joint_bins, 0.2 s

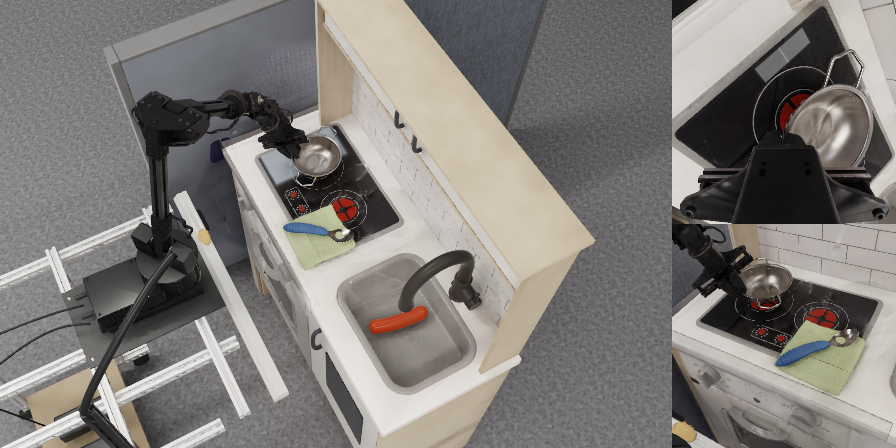R joints 35 15 29 -34 39 5, 300 139 119, 36 -22 -90, 73 -53 43, 5. Camera -11 -675 1336, 22 45 -87, 90 -44 0

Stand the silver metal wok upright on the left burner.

127 136 130 121 120 136 0
